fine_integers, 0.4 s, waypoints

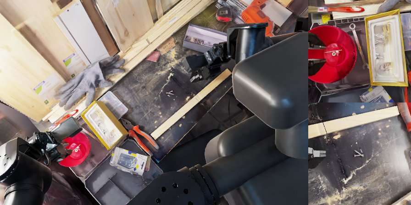R 304 -64 71, 3 37 -93, 100 -8 0, 0. L 258 477 119, 2 -14 -99, -99 -17 0, 18. Camera 63 232 956, 24 -12 -96, -44 -90 0
30354,-6386,7115,-20954,-19376,-4062,0,25847,47707,11896,23320,-19627,1588,1844

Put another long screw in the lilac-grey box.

30320,-5796,6959,-20616,-19968,-3572,1370,25844,47706,11896,23321,-19628,1588,1905
